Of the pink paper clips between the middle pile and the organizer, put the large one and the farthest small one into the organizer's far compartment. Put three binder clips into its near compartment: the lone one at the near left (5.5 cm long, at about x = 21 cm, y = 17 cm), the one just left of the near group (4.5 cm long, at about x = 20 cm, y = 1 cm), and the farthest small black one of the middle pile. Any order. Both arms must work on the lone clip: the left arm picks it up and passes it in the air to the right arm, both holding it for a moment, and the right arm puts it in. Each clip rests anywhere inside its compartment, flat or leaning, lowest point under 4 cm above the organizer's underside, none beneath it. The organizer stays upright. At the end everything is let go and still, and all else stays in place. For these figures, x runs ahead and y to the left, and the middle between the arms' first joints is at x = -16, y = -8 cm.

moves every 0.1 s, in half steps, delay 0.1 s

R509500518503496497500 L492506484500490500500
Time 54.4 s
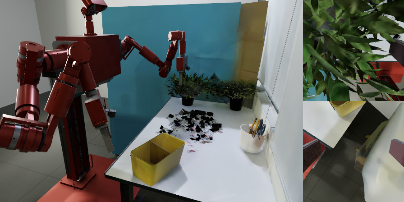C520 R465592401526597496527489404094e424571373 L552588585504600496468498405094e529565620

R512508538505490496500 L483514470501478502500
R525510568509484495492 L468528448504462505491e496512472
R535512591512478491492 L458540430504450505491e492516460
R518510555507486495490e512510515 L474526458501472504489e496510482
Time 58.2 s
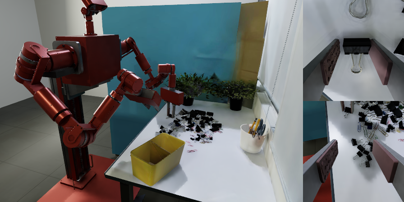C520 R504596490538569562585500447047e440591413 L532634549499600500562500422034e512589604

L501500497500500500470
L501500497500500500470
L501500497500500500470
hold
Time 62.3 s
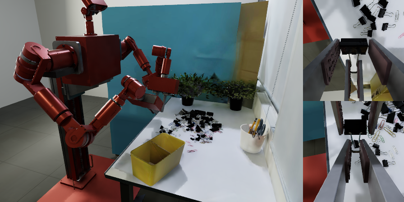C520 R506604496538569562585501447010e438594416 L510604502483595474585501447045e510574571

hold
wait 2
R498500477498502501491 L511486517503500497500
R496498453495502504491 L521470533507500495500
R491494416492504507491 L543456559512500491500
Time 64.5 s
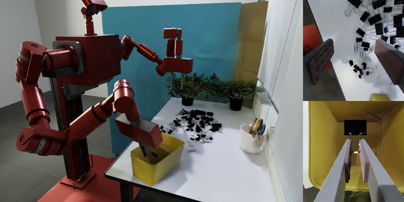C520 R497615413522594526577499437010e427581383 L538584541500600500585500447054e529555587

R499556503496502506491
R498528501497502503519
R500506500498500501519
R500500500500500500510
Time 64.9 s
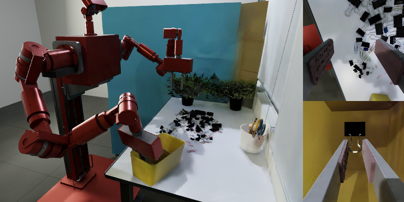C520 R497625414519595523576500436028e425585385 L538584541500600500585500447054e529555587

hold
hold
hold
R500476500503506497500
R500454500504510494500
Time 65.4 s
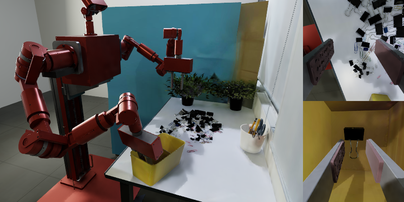C520 R497624414520595524576500435028e425584385 L538584541500600500585500447054e529555587

R502422499509516490500
R502398499512524487500
R506410517512524487500
R509434535511520490500
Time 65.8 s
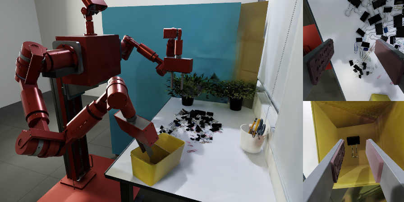C520 R498605415532591527564500423028e427583385 L538584541500600500585500447054e529555587

R515458569509516488500
R520482595507516489500
R520500614505514492500e533534573
R522512624505512492500e531538585
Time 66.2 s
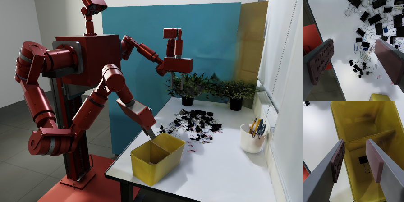C520 R501600434542586527554500416028e432586394 L538584541500600500585500447054e529555587

R522522626506520483505
R525526621506528476505
R522532624506532475500
R521532622505536473500
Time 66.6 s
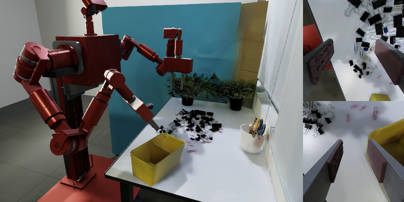C520 R507606459560578520535497406033e432596413 L538584541500600500585500447054e529555587

R519534623506534475500
R519536623506530475500
R519536623504530475505
R519536623504530475505
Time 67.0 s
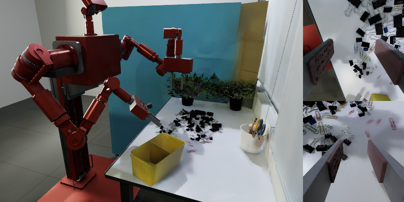C520 R511612482575566507512496401034e426604433 L538584541500600500585500447054e529555587

R518532615504528477500
R516530609504528477500
R511526572503520484500
R506520547500510489500
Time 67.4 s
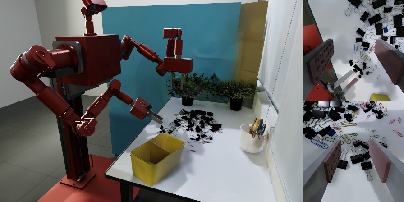C520 R515621507585552491489500401037e419604456 L538584541500600500585500447054e529555587

R504528524501506496500
R500538513e471504521
R499522504e473504514
R498508501
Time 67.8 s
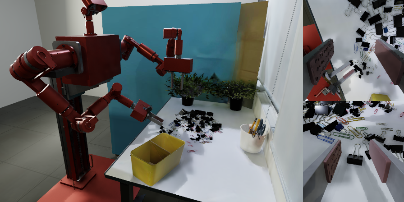C520 R516627509586550488486500401037e417604462 L538584541500600500585500447054e529554587

hold
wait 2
R502506499
R504514499
R502514499
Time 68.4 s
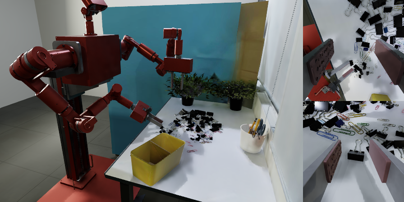C520 R516628510586551489487501401037e415604463 L538584541500600500585500447054e529554587

R502512499e477502513
R502510499e474502516
R498510501
R500504500500500500495
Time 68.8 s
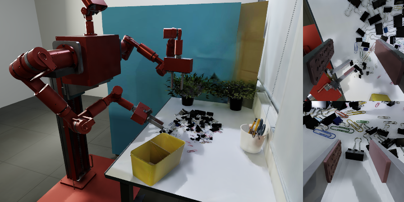C520 R517630509586550488486501401037e413604464 L538584541500600500585500447054e529554587

R500502500500500500495
R498502501500500500493
R500500500500500500493
R500500500500500500493
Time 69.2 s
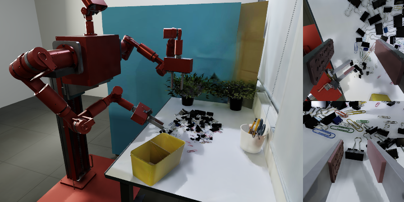C520 R517630509586550488486500401029e412604464 L538584541500600500585500447054e529554587

R501500502500500500493
R500500500500500500493
R500500500500500500493
R500500500500500500495
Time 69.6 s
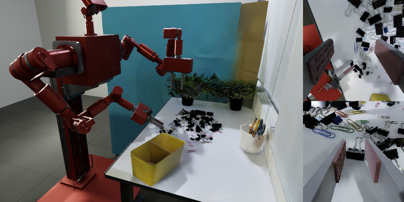C520 R517630509586550488486500401025e412604464 L538584541500600500585500447054e529554587

R500500500500500500495
R500478500499500498507
R500458500
R500454500
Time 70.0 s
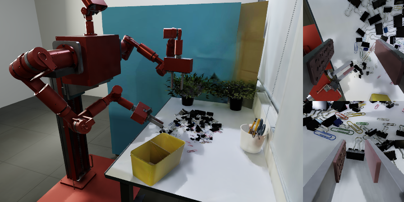C520 R516628509586549488486500401025e413604464 L538584541500600500585500447054e529554587

R500456500499500498500
R500476500e499498504
R500492500
hold
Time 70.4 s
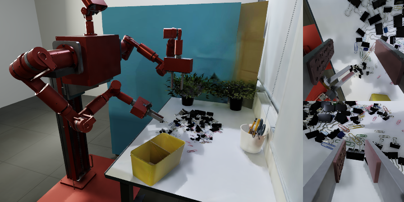C520 R516620509587548488486500401025e414603465 L538584541500600500585500447054e529554587

hold
R498492482501500504500
R495482462502500510500
R492466431502502518500
R488454409504502524500
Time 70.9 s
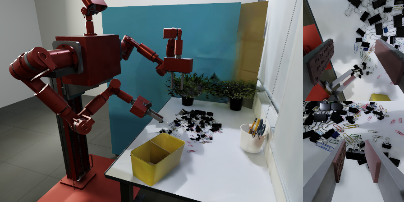C520 R515616501582556489486500401025e416603462 L538584541500600500585500447054e529554587

R488450396505502526500e562490454
R486450390507502530500e586480445
R487452388503502533500
R487450388505502532500
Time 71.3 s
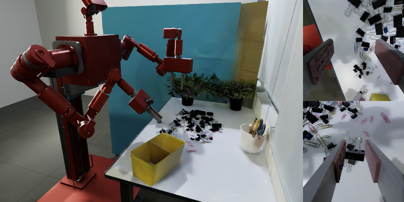C520 R512607481570571490485500401025e427601454 L538584541500600500585500447054e529554587

R485454388507502530500e591452429
R486458386505502526500e587448407
R487466377504502522500
R485476378503500520500
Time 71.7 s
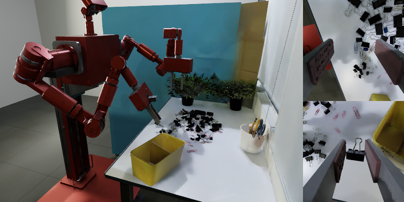C520 R509598457553584492484501401025e444591441 L538584541500600500585500447054e529554587

R484488380502502518500
R482500381503502520500
R486516390504502522500e501482415
R488534409504502522500e490492427
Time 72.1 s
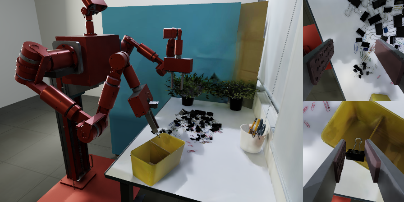C520 R505597429538592495484501401025e448586423 L538584541500600500585500447054e529554587

R490554431503502520500
R492568448503502520500
R493576458503502520500
R495578462504502518500
